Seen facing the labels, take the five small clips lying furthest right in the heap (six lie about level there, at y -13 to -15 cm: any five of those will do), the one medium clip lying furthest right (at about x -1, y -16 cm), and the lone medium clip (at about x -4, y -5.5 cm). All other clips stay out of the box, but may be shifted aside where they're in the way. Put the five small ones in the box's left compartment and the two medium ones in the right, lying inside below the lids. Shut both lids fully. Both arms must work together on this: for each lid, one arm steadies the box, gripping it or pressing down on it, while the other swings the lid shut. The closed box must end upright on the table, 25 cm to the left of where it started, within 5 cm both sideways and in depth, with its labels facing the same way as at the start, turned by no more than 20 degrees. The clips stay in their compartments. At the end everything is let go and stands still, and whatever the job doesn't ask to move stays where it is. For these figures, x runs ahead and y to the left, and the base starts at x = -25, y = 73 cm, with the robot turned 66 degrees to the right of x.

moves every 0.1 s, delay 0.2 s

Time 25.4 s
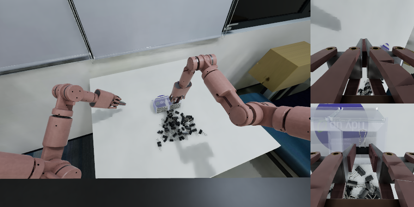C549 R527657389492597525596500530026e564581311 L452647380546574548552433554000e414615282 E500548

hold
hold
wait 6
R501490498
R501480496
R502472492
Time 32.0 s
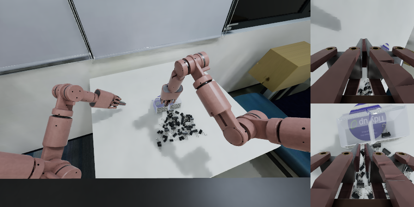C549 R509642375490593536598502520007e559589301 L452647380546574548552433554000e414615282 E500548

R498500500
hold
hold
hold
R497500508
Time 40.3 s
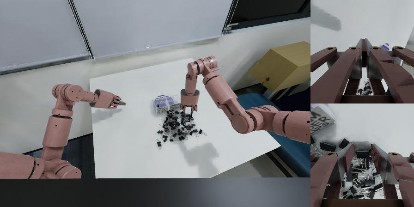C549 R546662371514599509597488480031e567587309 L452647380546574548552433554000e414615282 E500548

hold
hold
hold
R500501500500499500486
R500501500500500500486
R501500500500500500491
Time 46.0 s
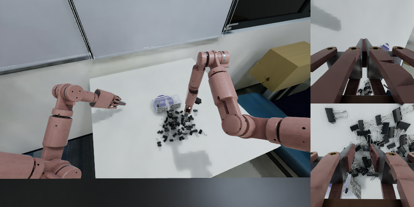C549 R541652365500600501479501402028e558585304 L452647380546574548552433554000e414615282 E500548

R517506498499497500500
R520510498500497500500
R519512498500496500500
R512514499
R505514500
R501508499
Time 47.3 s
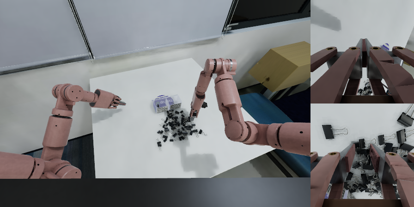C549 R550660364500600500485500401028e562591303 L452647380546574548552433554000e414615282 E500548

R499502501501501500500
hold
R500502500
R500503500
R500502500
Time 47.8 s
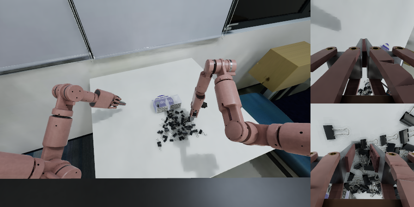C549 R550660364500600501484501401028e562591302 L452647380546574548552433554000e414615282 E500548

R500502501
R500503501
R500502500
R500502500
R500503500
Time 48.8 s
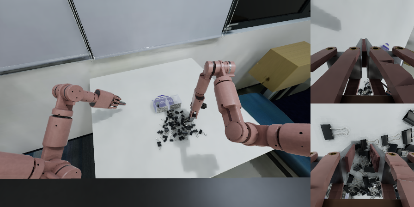C549 R550662365500600501485501401028e562592302 L452647380546574548552433554000e414615282 E500548

R500500500
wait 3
R500500500
R500499500500500500484
R500500500500500500484
R500500500500500500490
R500500500500500500495
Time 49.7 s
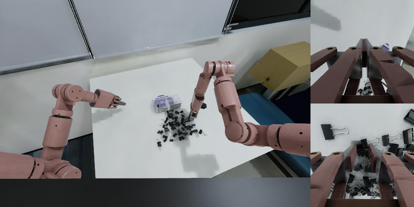C549 R550662365500600502484502401018e562592302 L452647380546574548552433554000e414615282 E500548

R500500500500500500495
R500500500500500500495
R500501500500500500505
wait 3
R500491500
R499482500
R494478502501495499500
R490478504502490499500
R486483505504480497500
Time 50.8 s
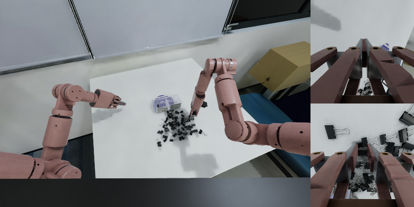C549 R549657365500600501487501401018e561590303 L452647380546574548552433554000e414615282 E500548

R484488506505471495500
R480492507505468495500
R479493507505468496500
R478494507505468496500
R478494508505468495500
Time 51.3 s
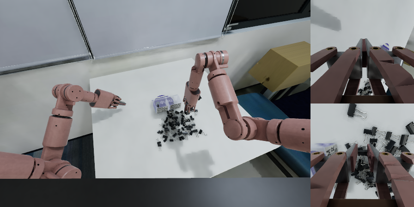C549 R540650368505599511538508408018e560588303 L452647380546574548552433554000e414615282 E500548

R478494507506468495500
R478493507506469495500
R478494507505469495500
R478494507505468495500
R479493507505468495500
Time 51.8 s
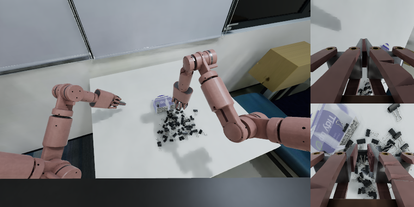C549 R527647372503597523585510448018e559588302 L452647380546574548552433554000e414615282 E500548

R479494507505469495500
R478494508506469496500
R478494507506468496500e508499507
R481495506505472496500
R485495507504476496500
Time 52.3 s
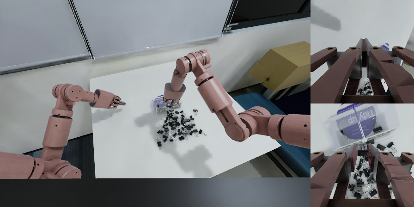C549 R514643375493594533600504509018e561587304 L452647380546574548552433554000e414615282 E500548

R492497504502487498500
R499499501
hold
hold
hold
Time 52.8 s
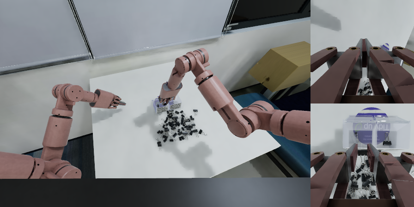C549 R510642377489593534595500530018e562585306 L452647380546574548552433554000e414615282 E500548

R497499508
R495498516501500500500
R493501522503500500500
R492506525503500500500
R495513518
R497517510
R499520504
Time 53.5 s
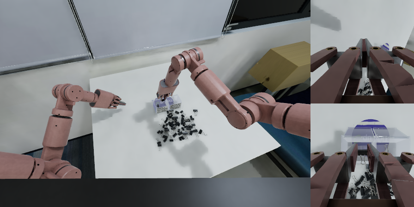C549 R507644388489592538596499529018e561579309 L452647380546574548552433554000e414615282 E500548

R499521501
R500520500
R500518500
R500510500500500500514
R500502499500500500511
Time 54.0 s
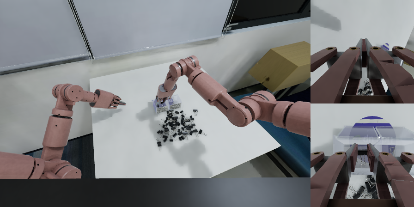C549 R507655389489592538595499530018e560577309 L452647380546574548552433554000e414615282 E500548

R500500500500500500507
hold
hold
hold
hold
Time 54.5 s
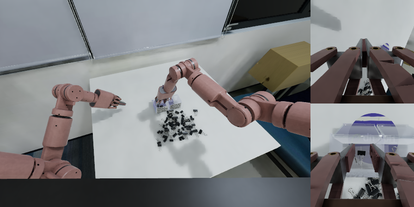C549 R507655389489592538595499530028e560578309 L452647380546574548552433554000e414615282 E500548

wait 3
R501492498
R501483496
R502473493
R503466489
R509475475496504500500
R515487463491507499500
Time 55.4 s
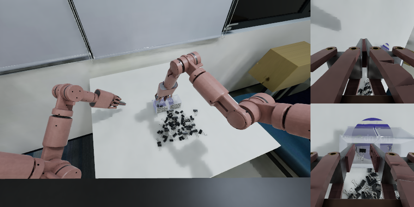C549 R507644386489592538595499530028e561581308 L452647380546574548552433554000e414615282 E500548

R527501466490508499500
R537509474491508499500
R544514479490508499500
R544513481490508499500
R544514481490508499500
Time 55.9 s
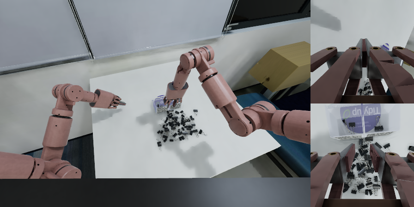C549 R523644369495597522599502516028e567588307 L452647380546574548552433554000e414615282 E500548

R544514481490508499500
R543513482491507499500
R540513483492507499500
R530510488494505499500
R520507492496503499500
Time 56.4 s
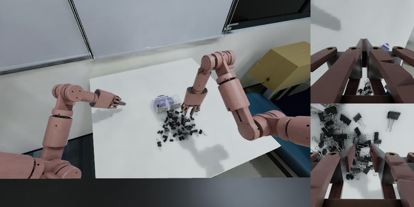C549 R546651359499600505600501501028e577596307 L452647380546574548552433554000e414615282 E500548

R510503496
R503501499
hold
hold
R502504507500498504500
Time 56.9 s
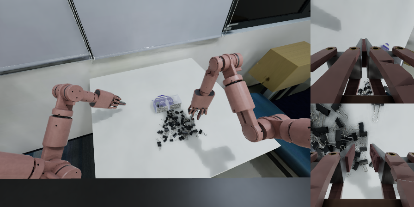C549 R551653357500600501600500499028e581598307 L452647380546574548552433554000e414615282 E500548

R504508514499496507500
R505511515499496507500
R504513514500496507500
R502513508500498504500
R501513502
R500508500
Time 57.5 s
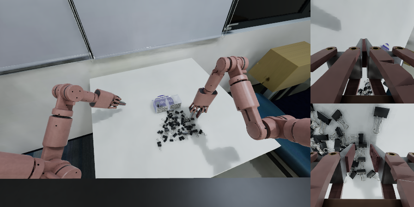C549 R553658364488599500599512505028e585598309 L452647380546574548552433554000e414615282 E500548

R500503499
hold
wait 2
R497502501
R495503502500499500500
R497504501
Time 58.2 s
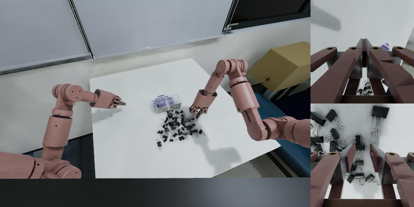C549 R552660364488599499599512505028e586599308 L452647380546574548552433554000e414615282 E500548

R499504500
R499505500
R499505500
R500503500500499500484
R500501500500500500484
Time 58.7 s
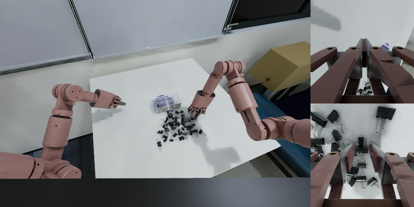C549 R551662364488599500599512506028e585599308 L452647380546574548552433554000e414615282 E500548

R500500500500500500490
R500500500500500500495
R500501500500500500495
R500500500500500500495
R500500500500500500505
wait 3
R499490500
R498479500
R487474505503498500500
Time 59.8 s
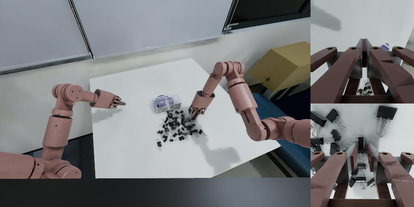C549 R551661364488599499599512507017e584598308 L452647380546574548552433554000e414615282 E500548

R477473508507497500500
R462479512511495499500
R451485515513493499500
R446486514514493499500
R447486514514493498500
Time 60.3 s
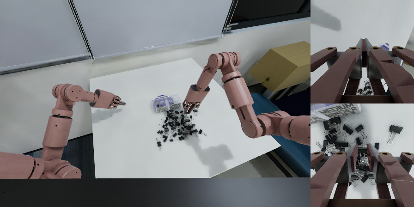C549 R536650369489599513598509515017e577594308 L452647380546574548552433554000e414615282 E500548

R448486513513493498500
R450486512513493499500
R462490509510494499500
R474493506506496499500
R487496503503499500500
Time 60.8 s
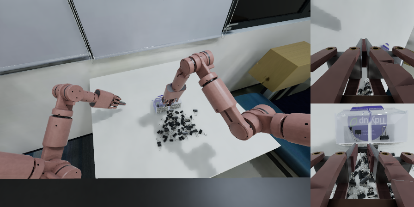C549 R510643375488593534596502528017e565589305 L452647380546574548552433554000e414615282 E500548

R497499500
hold
hold
hold
R499500508
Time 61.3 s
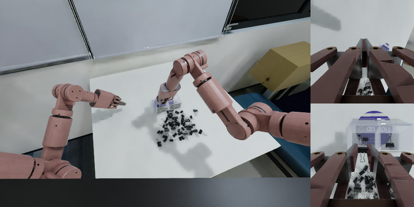C549 R508641377488592537596501529017e561585305 L452647380546574548552433554000e414615282 E500548

R499499516499499499500
R498502522498499498500
R498507524497500499500
R499513516
R499516509
R500520504
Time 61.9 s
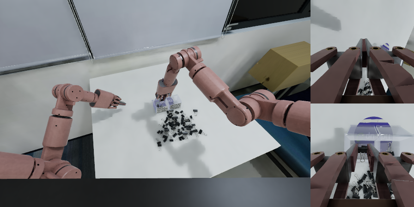C549 R506644387489593534596501530017e559575309 L452647380546574548552433554000e414615282 E500548

R500522501
R500520501
R500517500
R500508500500500500514
R500502500500500500511
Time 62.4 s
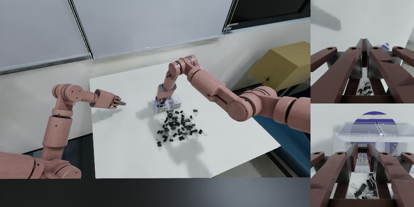C549 R507655388489593534596500530017e558572310 L452647380546574548552433554000e414615282 E500548

R500500500500500500507
hold
hold
hold
hold
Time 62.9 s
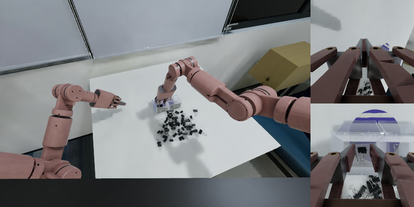C549 R507656388489593534596500530027e559573310 L452647380546574548552433554000e414615282 E500548

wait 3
R500491498
R501482496
R502473493
R503468490
R505477483498513501500
R508487477495526503500
R510495475494529504500
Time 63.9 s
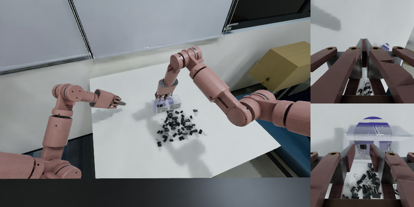C549 R509642383492594534598501520027e559577308 L452647380546574548552433554000e414615282 E500548

R515501476493531504500
R521506479493531504500
R525509484493531504500
R527512486493531504500
R528512486493531504500
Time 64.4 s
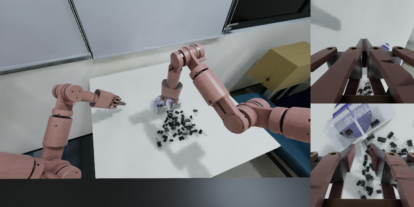C549 R518643371501597523592508462027e557581305 L452647380546574548552433554000e414615282 E500548

R529512486493532504500
R529512487493532504500
R528512487493531504500
R528512486493531504500
R524510489494526503500
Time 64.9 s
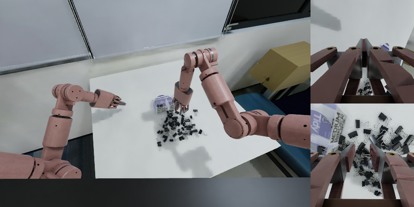C549 R533649364502600508553506416027e560587304 L452647380546574548552433554000e414615282 E500548

R519508491495521503500
R510504495497511502500
R503502499
hold
hold
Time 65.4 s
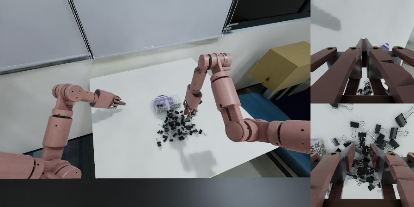C549 R541653360499600500525500403027e562591303 L452647380546574548552433554000e414615282 E500548

hold
R507505502
R514509505
R515512505501501499500
R513514504
R508514502
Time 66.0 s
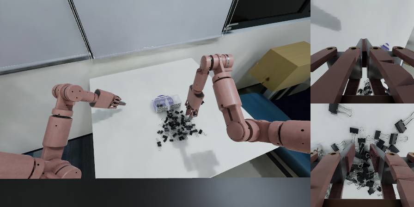C549 R545655361500600501524500403027e564592303 L452647380546574548552433554000e414615282 E500548

R503513501
R501508500
R500503499
hold
hold
